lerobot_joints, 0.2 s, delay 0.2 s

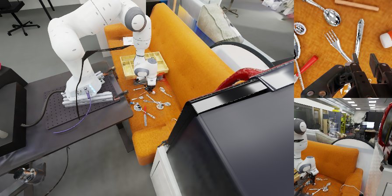R joints 3 69 0 -116 25 184 48, 449 -16 101, -3 -1 -100, 95 31 -3, 24. Camera 78 -663 1038, 27 52 -81, 89 -46 0
{"j1.pos": 2.9, "j2.pos": 68.8, "j3.pos": -0.1, "j4.pos": -116.1, "j5.pos": 25.5, "j6.pos": 183.8, "j7.pos": 47.9, "grip.pos": 27}

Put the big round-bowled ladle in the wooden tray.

{"j1.pos": -0.6, "j2.pos": 74.9, "j3.pos": 1.4, "j4.pos": -110.6, "j5.pos": 25.9, "j6.pos": 186.6, "j7.pos": 48.4, "grip.pos": 27}
